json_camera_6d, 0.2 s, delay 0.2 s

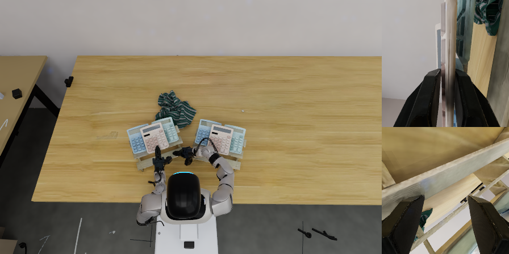R -81 148 1223, -76 9 64, -63 10 -77, 45. L -183 114 1157, -14 -89 43, -2 44 90, 12. Camera 1192, 0 -51 -86
{"right": {"position": [-0.081, 0.148, 1.223], "rotation": [0.132, 0.991, 0.020, -0.632, 0.100, -0.769], "gripper": 0.045}, "left": {"position": [-0.183, 0.114, 1.157], "rotation": [0.989, -0.118, 0.084, -0.023, 0.441, 0.897], "gripper": 0.012}}

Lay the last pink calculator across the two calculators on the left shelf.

{"right": {"position": [-0.079, 0.156, 1.228], "rotation": [0.149, 0.989, 0.000, -0.639, 0.096, -0.763], "gripper": 0.046}, "left": {"position": [-0.183, 0.113, 1.157], "rotation": [0.989, -0.121, 0.087, -0.025, 0.440, 0.897], "gripper": 0.046}}
